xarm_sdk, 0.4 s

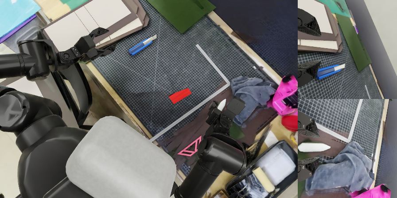R 519 -66 54, 63 17 -76, 26 -97 0, 45. L 340 459 122, 88 8 -47, -12 -92 -37, 54. Camera 149 -19 1024, 15 18 -97, 77 -64 0
right.set_servo_cartesian([519.4, -65.6, 54.5, -179.9, -40.4, 14.8])
right.set_gripper_position(413)
left.set_servo_cartesian([340.4, 459.2, 122.3, -141.8, -52.8, -39.3])
left.set_gripper_position(498)

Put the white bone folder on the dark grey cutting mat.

right.set_servo_cartesian([523.4, -62.4, 12.1, -180.1, -39.8, 15.1])
right.set_gripper_position(406)
left.set_servo_cartesian([340.7, 458.7, 122.3, -142.0, -52.9, -39.3])
left.set_gripper_position(504)
